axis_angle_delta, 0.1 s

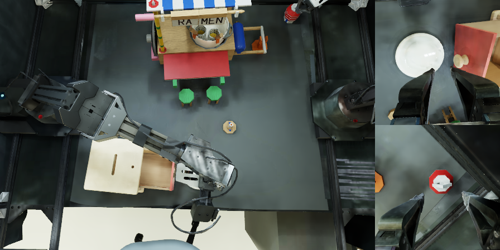R 349 -348 93, 24 24 -94, 72 -69 0, 59. L -207 18 76, 3 30 -95, 7 95 30, 24. Camera -239 26 818, 22 1 -97, 2 -100 -1

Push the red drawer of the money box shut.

right gripper: 6.0
left position: -0.4 0.2 -0.4; rotation: 0.87 -0.13 -0.47 0.7; gripper: 2.4
